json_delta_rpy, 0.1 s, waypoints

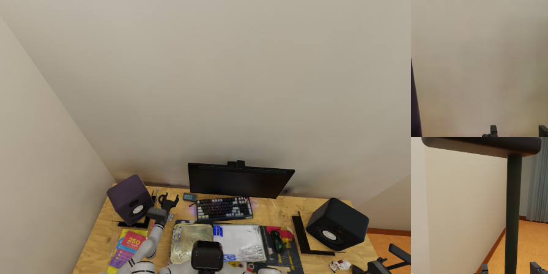R 102 -885 252, 35 -91 -22, -93 -37 6, 62. L 429 225 207, 96 -15 -25, -15 -99 0, 62. Camera -59 15 1289, 68 1 -73, 4 -100 2

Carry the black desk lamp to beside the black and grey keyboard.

{"right": {"position": {"x": 0.8, "y": 0.6, "z": -0.8}, "rotation": {"roll": 0.3, "pitch": 0.2, "yaw": 0.3}, "grip": 0.34}}
